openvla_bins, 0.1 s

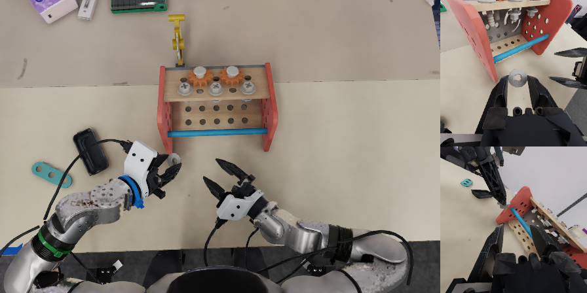R -14 50 735, -74 -59 31, 49 -80 -35, 45. L -101 32 741, 57 -41 72, 80 49 -36, 32. Camera 847, 1 -26 -97

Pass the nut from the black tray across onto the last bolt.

127 129 128 128 128 128 145 133 129 128 129 130 127 0
